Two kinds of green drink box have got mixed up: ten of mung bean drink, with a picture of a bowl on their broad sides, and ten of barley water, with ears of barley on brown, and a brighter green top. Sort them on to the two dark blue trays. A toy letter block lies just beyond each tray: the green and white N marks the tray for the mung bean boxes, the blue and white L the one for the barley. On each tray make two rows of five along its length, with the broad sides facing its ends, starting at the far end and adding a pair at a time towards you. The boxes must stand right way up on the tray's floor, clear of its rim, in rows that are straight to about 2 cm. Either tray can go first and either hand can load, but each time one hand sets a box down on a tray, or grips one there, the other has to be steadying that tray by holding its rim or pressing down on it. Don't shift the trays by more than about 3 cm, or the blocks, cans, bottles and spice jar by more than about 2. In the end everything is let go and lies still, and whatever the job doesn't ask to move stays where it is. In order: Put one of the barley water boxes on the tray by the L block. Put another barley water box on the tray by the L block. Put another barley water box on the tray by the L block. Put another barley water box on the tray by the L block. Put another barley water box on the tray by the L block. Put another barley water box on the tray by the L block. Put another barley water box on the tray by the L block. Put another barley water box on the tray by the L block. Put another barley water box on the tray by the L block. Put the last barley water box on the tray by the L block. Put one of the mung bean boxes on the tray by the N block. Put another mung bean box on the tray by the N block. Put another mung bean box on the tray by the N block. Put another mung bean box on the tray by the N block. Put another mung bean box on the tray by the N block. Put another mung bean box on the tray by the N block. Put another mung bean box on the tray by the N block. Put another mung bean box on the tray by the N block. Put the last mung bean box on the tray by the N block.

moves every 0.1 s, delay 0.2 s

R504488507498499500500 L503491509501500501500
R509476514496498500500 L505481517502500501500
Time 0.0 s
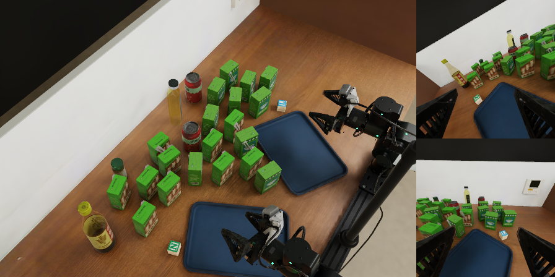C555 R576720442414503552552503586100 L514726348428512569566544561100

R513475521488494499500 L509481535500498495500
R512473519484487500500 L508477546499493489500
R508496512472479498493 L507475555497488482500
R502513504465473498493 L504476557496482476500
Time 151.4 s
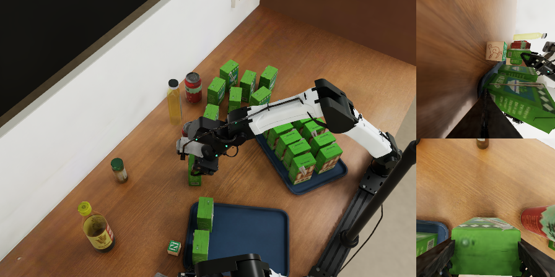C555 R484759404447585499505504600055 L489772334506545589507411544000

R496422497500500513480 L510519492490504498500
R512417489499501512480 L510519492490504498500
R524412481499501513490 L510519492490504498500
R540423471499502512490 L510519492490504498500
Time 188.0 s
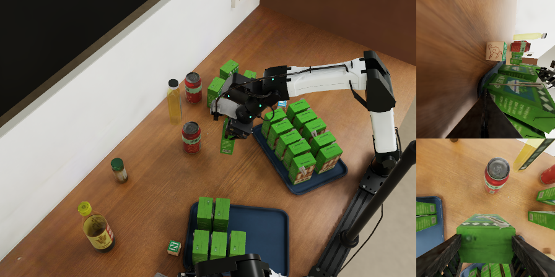C555 R513739416456590504518505598056 L489772334506545589507411544000

R517474434500502508490 L510521492490504498500
R510480432500503507490 L510521492490504498500
R505487430499503505490 L510521492490504498500
R498496436499504505490 L510521492490504498500
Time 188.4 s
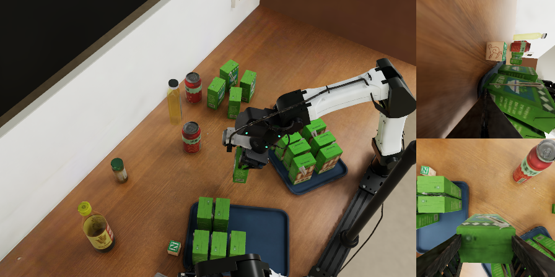C555 R520737389455589501510504599056 L489772334506545589507411544000

R487504442499505506490 L510521492490504498500
R477512458499506506490 L510521492490504498500
R472516469499506507490 L510522492490504498500
R474512485499507507490 L510522492490504498500
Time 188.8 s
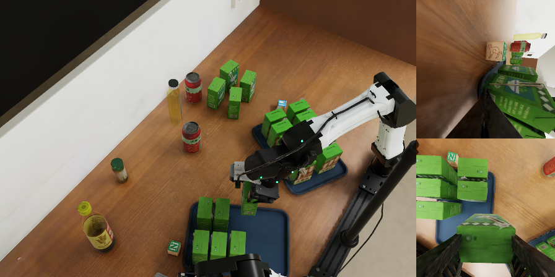C555 R523743367457590499507504600056 L489772334506545589507411544000

R477509493500506507490 L510522492490504498500
R481504499500505506490 L510522492490504498500
R484504502500504506490 L510521492490504498500
R486503502500503505490 L510521492490504498500
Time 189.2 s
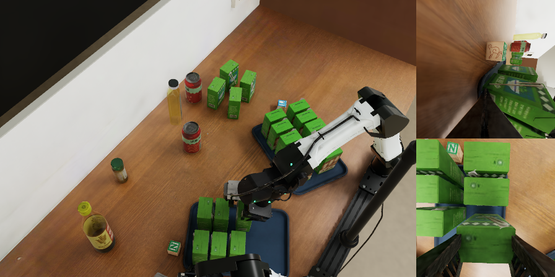C555 R519752363457590500510504599056 L489772334506545589507411544000

R487504503500503504490 L510521492490504498500
R493512505501503501490 L510521492490504498500
R496519505502503499490 L510521492490504498500
R497514505502503499490 L510521492490504498500
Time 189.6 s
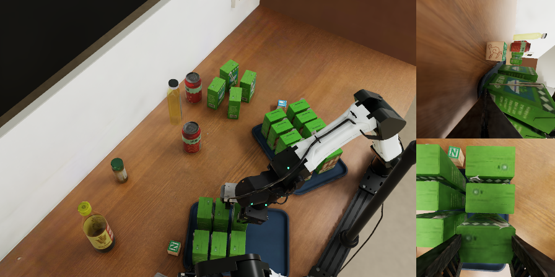C555 R517754362455589500510505599056 L489772334506545589507411544000

R496508505501503500490 L510521492490504498500
R495505505501503501490 L510521492490504498500
R495505505501503501490 L510521492490504498500
R495505505501503501490 L510522492490504498500
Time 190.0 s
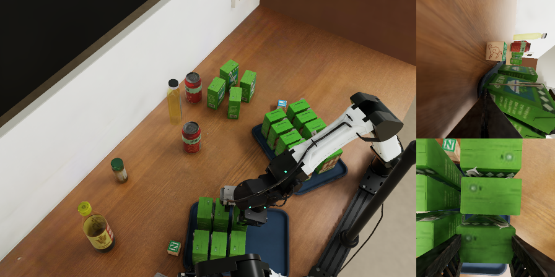C555 R518756362456590500510504599056 L489772334506545589507411544000

R495505505501503501490 L510522492490504498500
R495505505501503501490 L510522492490504498500
R495505505501503501490 L510522492490504498500
R493501502500503502525 L510522492490504498500
R490497499500503503525 L510521492490504498500
R491476498499503505518 L510521492490504498500
R490454497498503507500 L510521492490504498500
R492440496498503507500 L510521492490504498500
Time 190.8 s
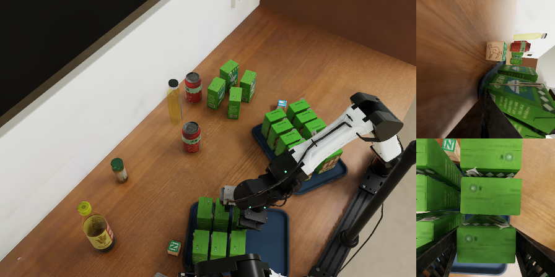C555 R518756362457590501510504599079 L489772334505545589507411544000

R492431496497502509500 L510521492490504498500
R494434506497503510500 L510521492490504498500
R497442518497503509500 L510520492490504498500
R500454541498504508500 L510520492490504498500
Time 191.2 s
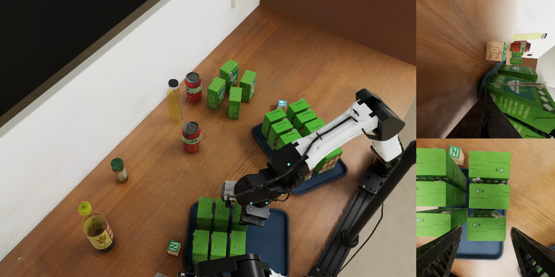C555 R519744362458591501510503599079 L489772334505545589507411544000

R501462560499505507500 L510520492490504498500
R505472578500506505500 L510520492490504498500
R507480581500505503500 L510519492490504498500
R509487579500503502500 L510519492490504498500
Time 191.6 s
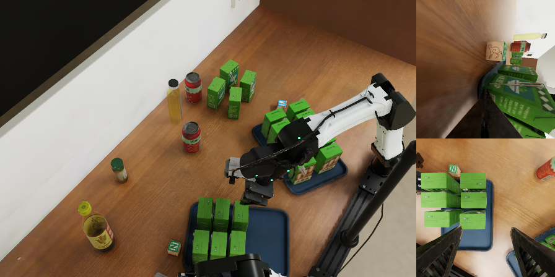C555 R520733378454589503516505599079 L489772334505545589507411544000

R509489577500502502500 L510519492490504498500
R509489576500502503500 L510519492490504498500
R508488576500502503500 L510519492490504498500
R506491576500502502500 L510518492490504498500
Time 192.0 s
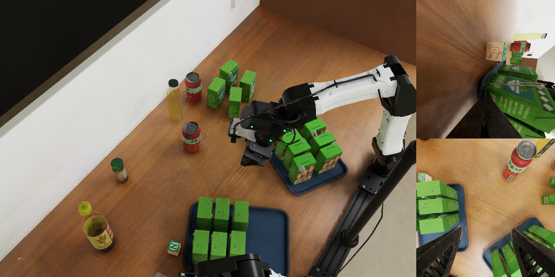C555 R523732407455589507524504597079 L489772334505545589507411544000

R504496576500502502500 L510518492490504498500
R503497575500502502500 L510518492490504498500
R502498576500502502500 L510518492490504498500
R499500577500502502500 L510518492490504498500
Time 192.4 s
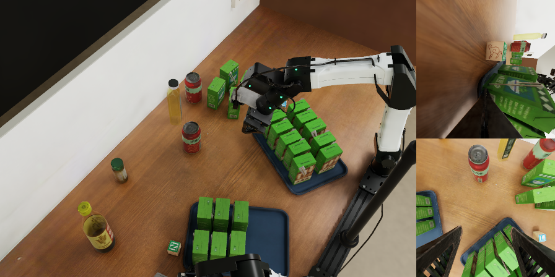C555 R526732434457589511532503595079 L489772334505545589507411544000

R499500578500502502500 L510518492490504498500
R500500579500501502500 L510518492490504498500
R500500579500501503500 L510518492490504498500
R500502578500501503500 L510518492490504498500
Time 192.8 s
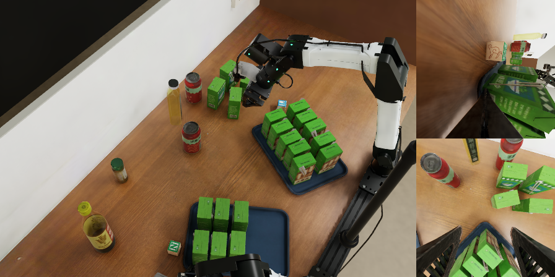C555 R528734461459590514538503592079 L489772334505545589507411544000

R500504577 L510518492490504498500
R499505564500499503500 L510518492490504498500
R499507553500499503500 L510518492490504498500
R498513529500498502500 L510518492490504498500
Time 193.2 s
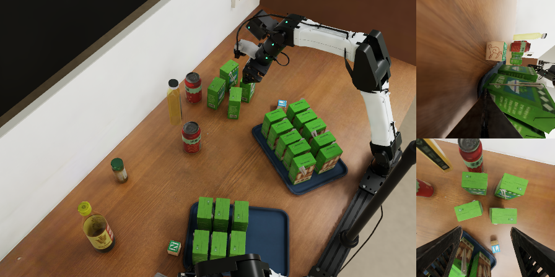C555 R529737487459590515542504591079 L489772334505545589507411544000

R497519513499498502500 L510518492490504498500
R496515505 L510518492490504498500
R500513501 L510518492490504498500
R500510501 L510518492490504498500
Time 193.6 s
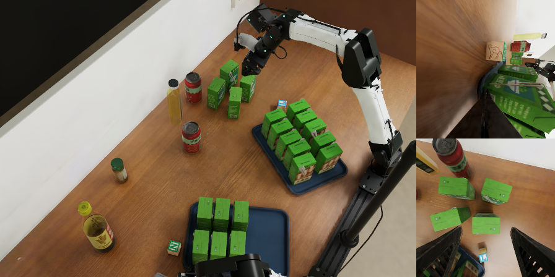C555 R529740493458589516541504591079 L489772334505545589507411544000

R500509502 L510518492490504498500
R500509503 L510518492490504498500
R500509503 L510518492490504498500
R501509502 L510518492490504498500
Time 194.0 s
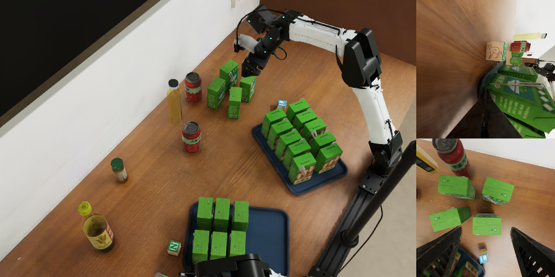C555 R529740493458589515541504591079 L489772334505545589507411544000

R502507502 L510518492490504498500
R502503502 L510518492490504498500
L510518492490504498500
L510518492490504498500
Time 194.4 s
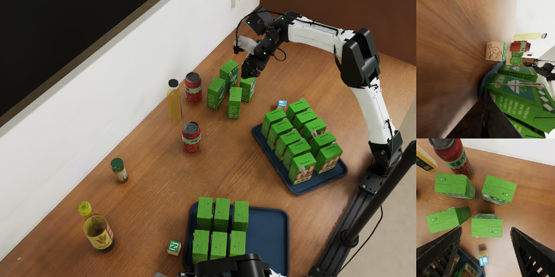C555 R529743493458590513541506591079 L489772334505545589507411544000

L510518492490504498500
L510518492490504498500
R500503500502500501500 L510518492490504498500
R500507499503500502500 L510518492490504498500
R502527497501500500500 L510518492490504498500
R503540497499500499500 L510518492490504498500
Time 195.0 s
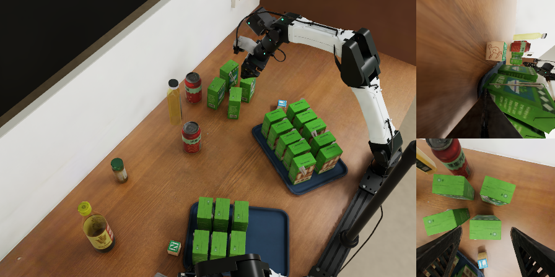C555 R529746494457589514541505591079 L489772334505545589507411544000

R502534497 L510518492490504498500
R502529497 L510518492490504498500
R501517497 L510518492490504498500
R500507498 L510518492490504498500
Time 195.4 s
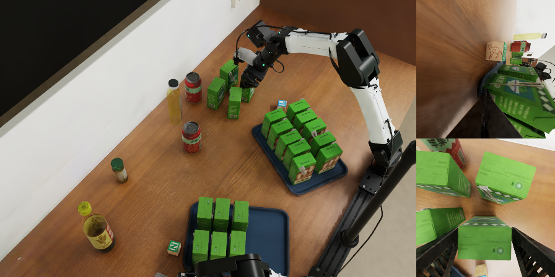C555 R529758494457589514541505591079 L489772334505545589507411544000

L510518492490504498500
L510518492490504498500
L510518492490504498500
L510519492490504498500
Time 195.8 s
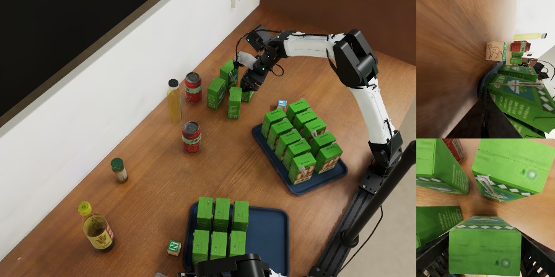C555 R530760494458590514541506591079 L489772334505545589507411544000

L510518492490504498500
L510519492490504498500
R499500499500500500460 L510519492490504498500
R499500499500500500460 L510519492490504498500
R498494500501500501475 L510519492490504498500
R497489502502500502478 L510519492490504498500
R498459506506500505479 L510519492490504498500
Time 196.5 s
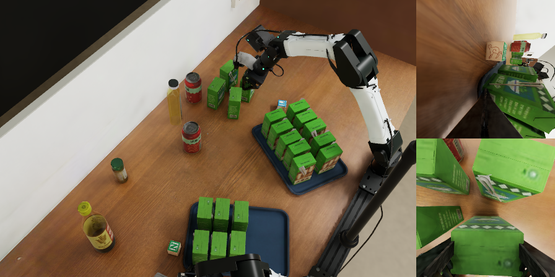C555 R530760493457589513541506591056 L489772334505545589507411544000

R499429509509500508479 L510519492490504498500
R510408503509500508479 L510519492490504498500
R517388501511500510490 L510520492490504498500
R515384488512498512490 L510520492490504498500
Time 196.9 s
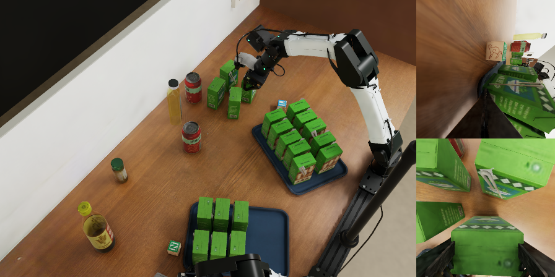C555 R533758490461592510541508591056 L489772334505545589507411544000

R512391471511496511490 L510520492490504498500
R506412452509495509490 L510520492490504498500
R504433439507496506490 L510520492490504498500
R498453428504496505490 L510520492490504498500
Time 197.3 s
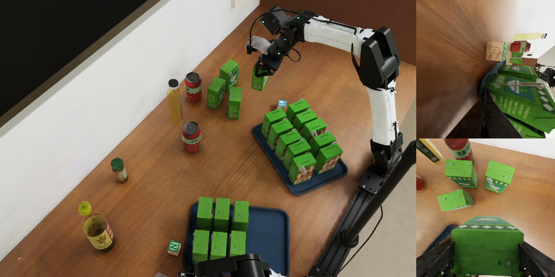C555 R540731484456589515540504592056 L489772334505545589507411544000

R497463427503497504490 L510520492490504498500
R497467428503499505490 L510521492490504498500
R497470429503500505490 L510521492490504498500
R497473430503501506490 L510521492490504498500
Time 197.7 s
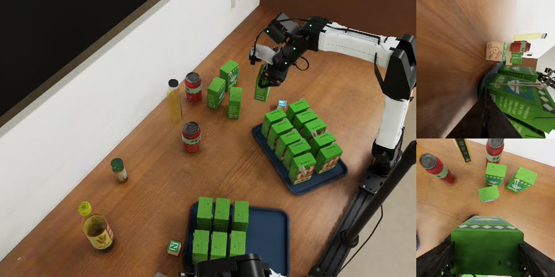C555 R538725458455589511531504595056 L489772334505545589507411544000

R498476431502501506490 L510521492490504498500
R501481432502502506490 L510521492490504498500
R502485434502503506490 L510522492490504498500
R505489435502503507490 L510522492490504498500
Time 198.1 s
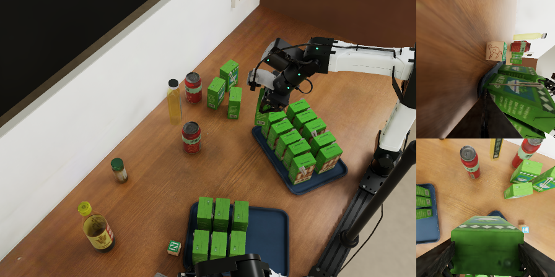C555 R536724430455589506524505597056 L489772334505545589507411544000

R505491437502503508490 L510522492490504498500
R506500437502503506490 L510522492490504498500
R504507438501504504490 L510521492490504498500
R500508439501504505490 L510521492490504498500
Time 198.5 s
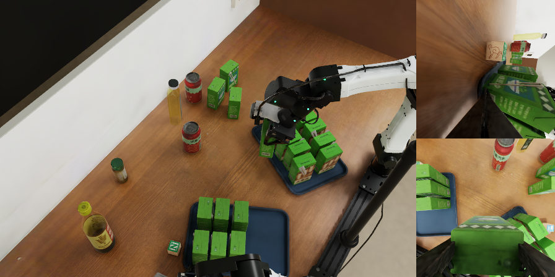C555 R538729404456590504517505598056 L489772334505545589507411544000

R496510439501505505490 L510521492490504498500
R489510438501505506490 L510521492490504498500
R484508437500505506490 L510521492490504498500
R477505437500505508490 L510521492490504498500
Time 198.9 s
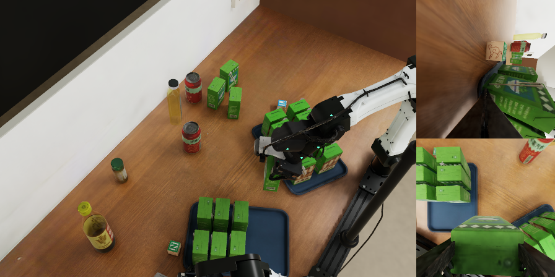C555 R540737380456590501513505599056 L489772334505545589507411544000

R469498435499504510490 L510521492490504498500
R465495435498504511490 L510521492490504498500
R465496437498504510490 L510521492490504498500
R467496448498504510490 L510521492490504498500
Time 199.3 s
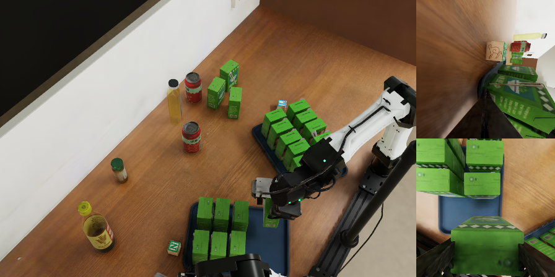C555 R537747357458591501510503599056 L489772334505545589507411544000

R470494458499504509490 L510521492490504498500
R474490471498504509490 L510521492490504498500
R475487477497504509490 L510521492490504498500
R481491490498504508490 L510520492490504498500
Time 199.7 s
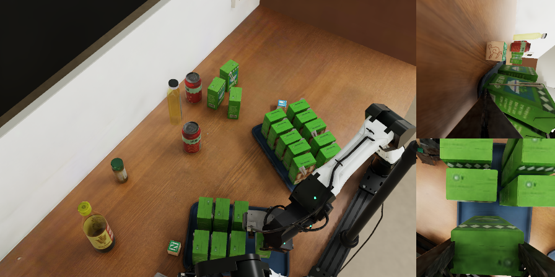C555 R531754341458591501510504599056 L489772334505545589507411544000

R483495497500504507490 L510520492490504498500
R486494499500503506490 L510520492490504498500
R486494499500502506490 L510520492490504498500
R488498499500502505490 L510520492490504498500
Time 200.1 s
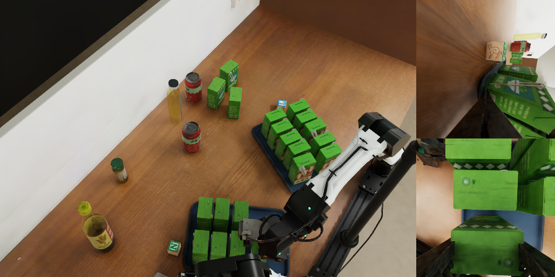C555 R529758339458591501511504599056 L489772334505545589507411544000

R493505501501502502490 L510520492490504498500
R494503503 L510520492490504498500
R495502503 L510520492490504498500
R495502503 L510520492490504498500
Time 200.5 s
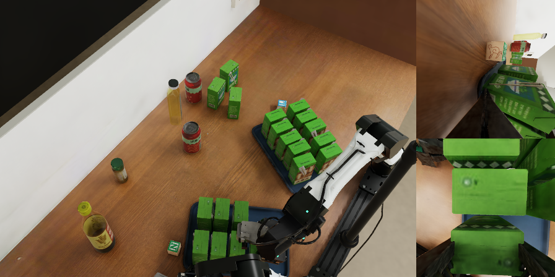C555 R528759338456590500511505599056 L489772334505545589507411544000

R495502503502502502490 L510520492490504498500
R495502503 L510520492490504498500
R495502503 L510520492490504498500
R495502503 L510520492490504498500
R496502503 L510521492490504498500
R496502503 L510521492490504498500
R494498500501501502535 L510521492490504498500
R493494498500501502535 L510521492490504498500
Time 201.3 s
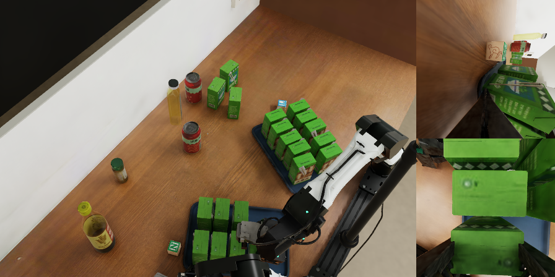C555 R528759338456590500512505599056 L489772334505545589507411544000

R494470495498501504524 L510521492490504498500
R492438491495500507500 L510521492490504498500
R493422491494500508500 L510521492490504498500
R496416491493500509500 L510521492490504498500
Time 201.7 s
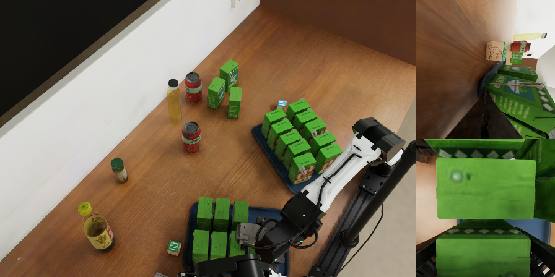C555 R528759339458591504513501599089 L489772334505545589507411544000

R499418499492500509500 L510521492490504498500
R500421505491499509500 L510521492490504498500
R501434530493499507500 L510521492490504498500
R500447552495498506500 L510521492490504498500
